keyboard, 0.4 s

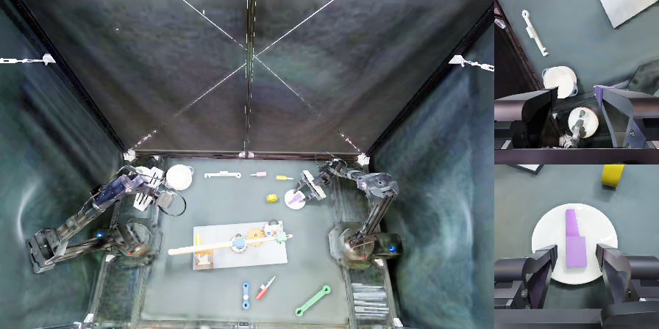R 266 1239 450, -59 73 -34, -48 2 88, 42. L -300 990 377, 25 94 24, -42 32 -85, 43. Camera 1256, 2 90 45, 100 -2 0

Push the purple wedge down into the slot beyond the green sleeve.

R> x42
